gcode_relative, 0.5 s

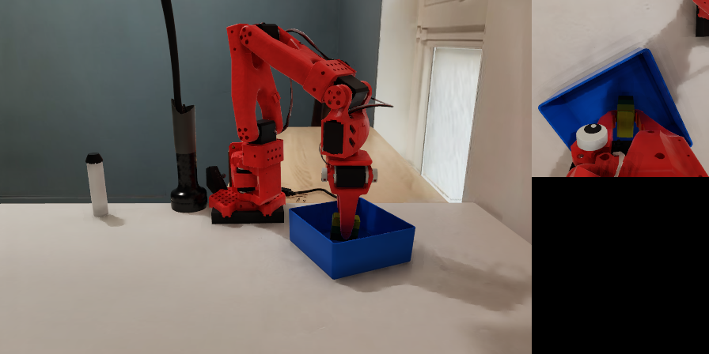R 108 119 31, 0 1 -100, -99 12 0, 16. Camera 584 13 242, -95 2 -30, 3 100 -1

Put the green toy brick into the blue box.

G91 G1 X-1.7 Y-1.2 Z-3.8 A-0.8 B0.7 C0.0 S31.0
